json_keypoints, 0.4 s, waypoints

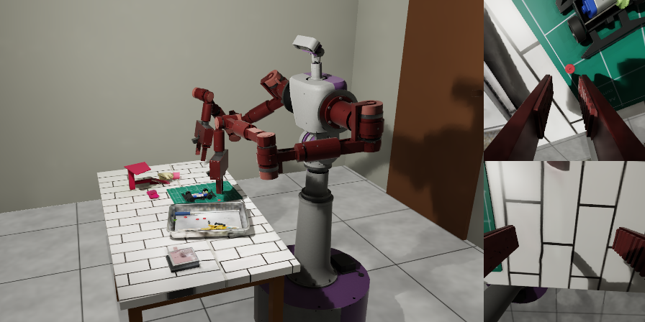R 416 -397 98, 17 0 -98, 0 -100 0, 91. L 427 -49 58, 1 1 -100, -51 -86 -1, 23. Camera 956 1676 847, -32 -88 -34, -94 34 0
{"right": {"points": [395.2, -397.3, 216.3, 416.1, -341.1, 98.4, 416.3, -452.6, 98.0]}, "left": {"points": [426.1, -49.8, 178.1, 415.9, -67.3, 57.9, 437.7, -30.3, 58.3]}}

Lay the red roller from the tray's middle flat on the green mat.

{"right": {"points": [395.3, -397.7, 216.3, 416.6, -341.4, 98.4, 416.5, -453.4, 98.1]}, "left": {"points": [527.7, 72.4, 191.0, 518.4, 55.1, 70.8, 539.1, 91.7, 71.3]}}
